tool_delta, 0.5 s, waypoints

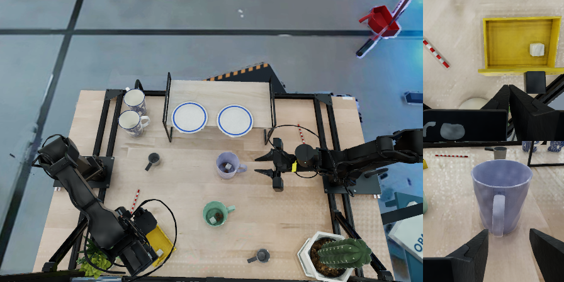R 172 932 311, -91 40 9, 10 -1 100, 35. L -228 884 52, 1 100 0, 64 -1 -77, 0. Camera 1026, 0 92 40, 100 0 0

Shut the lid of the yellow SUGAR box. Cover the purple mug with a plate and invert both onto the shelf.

R500500500500500500501 L492502501501499497500
